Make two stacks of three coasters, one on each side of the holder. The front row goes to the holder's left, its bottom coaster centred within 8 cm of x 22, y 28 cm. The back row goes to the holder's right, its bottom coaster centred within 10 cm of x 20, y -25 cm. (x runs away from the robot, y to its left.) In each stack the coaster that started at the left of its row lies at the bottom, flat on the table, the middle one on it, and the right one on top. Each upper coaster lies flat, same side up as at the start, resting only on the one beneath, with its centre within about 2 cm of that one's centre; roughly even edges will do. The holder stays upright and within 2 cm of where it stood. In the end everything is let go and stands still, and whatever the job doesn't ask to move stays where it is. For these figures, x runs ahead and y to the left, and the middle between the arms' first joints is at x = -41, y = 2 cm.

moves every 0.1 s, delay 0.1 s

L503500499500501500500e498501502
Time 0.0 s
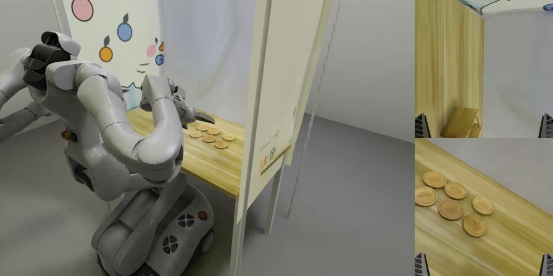C532 R495638500542566562591465476119e474601375 L394645577557537574523407529119e304609440

L512498497501504499500e494506508
L525496493502508499500e488511517
L537494488503513499500e482517527
L547492483503517499500e478521537
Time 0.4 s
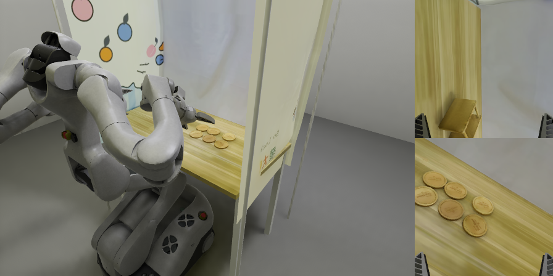C532 R495638500542566562591465476119e474601375 L400644575562536570524407526119e300612444

L551492479505519500500e476523547
L552492476507521501500e475522556
L551494473507523503500e476521564
L548496473509524505500e479518573
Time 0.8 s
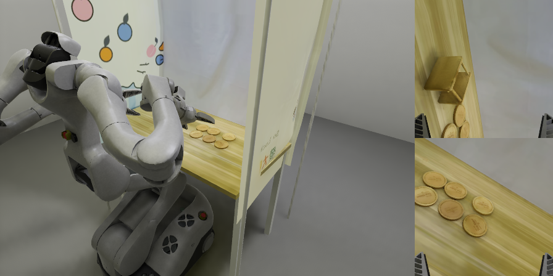C532 R495638500542566562591465476119e474601375 L419642567578532553530406513119e291619463

L542498475511524507500e483511579
L535502478512523509500e487503582
L528504484513522511500e491495582
L520506491514520512500e496487579
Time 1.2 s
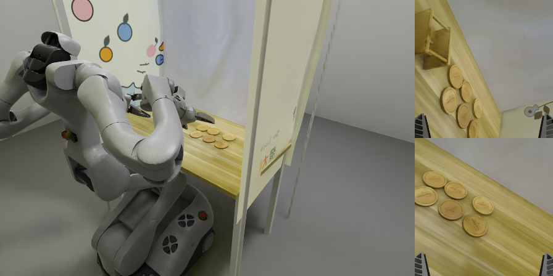C532 R495638500542566562591465476119e474601375 L435642557588536530541409489119e284623493

L514507498515518512500e499479575
L508507505515515513500e502473567
L503506511514512513500e504469559
L500503515514510512500e505467550
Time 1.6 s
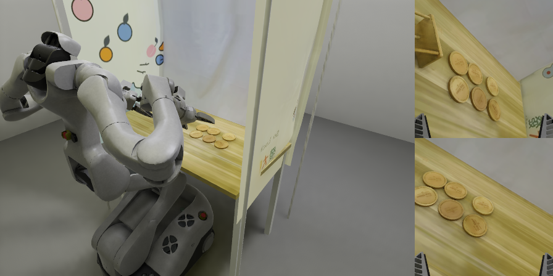C532 R495638500542566562591465476119e474601375 L440646556586547518550422463119e284615520

L498501517512508510500e506468540
L497500516510506508500e505473530
L497499513508504507500e505479522
L498499508505502504500e503487513
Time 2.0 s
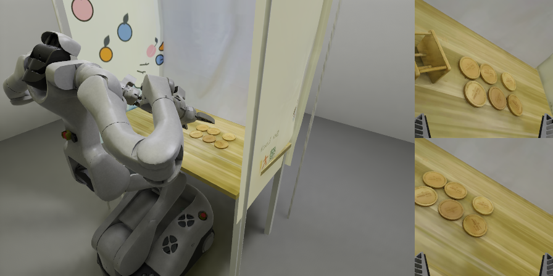C532 R495638500542566562591465476119e474601375 L439647562581556517555436447119e285604535

L500499504e502494506
hold
hold
hold
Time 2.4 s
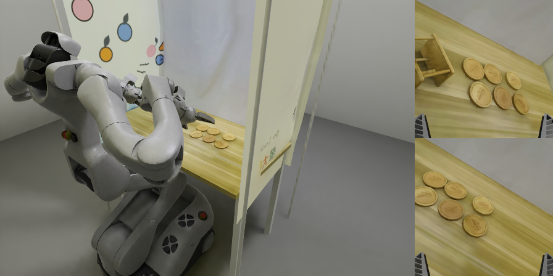C532 R495638500542566562591465476119e474601375 L438647563580557518556439444119e286601538

hold
L501500502e501500502
L503502503499500500500e504503503
L507505504497500500500e508508505
L511506506496500499500e512514507
L516507506495500498500e516517509
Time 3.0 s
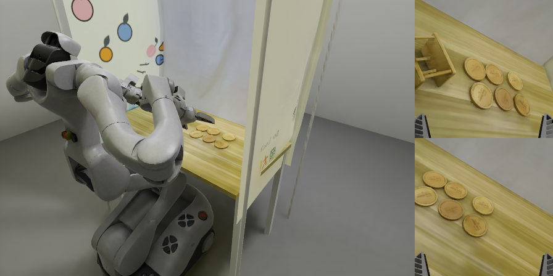C532 R495638500542566562591465476119e474601375 L440649565580558517556438446119e288603540

L522509504494501498500e521520512
L528508502494503498500e527521516
L534507498494504499500e533521519
L540506492494506499500e539519522
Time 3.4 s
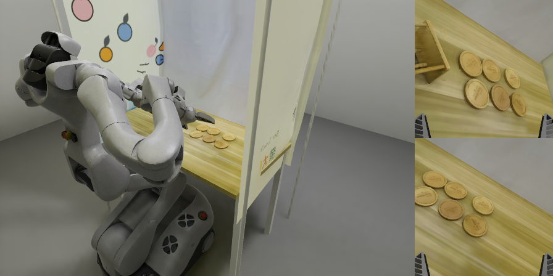C532 R495638500542566562591465476119e474601375 L449655565581558509554432450119e297611544

L546503486494509499500e545516525
L549502481496511500500e550511528
L551501475498512501500e555505529
L550500470500514502500e559497530
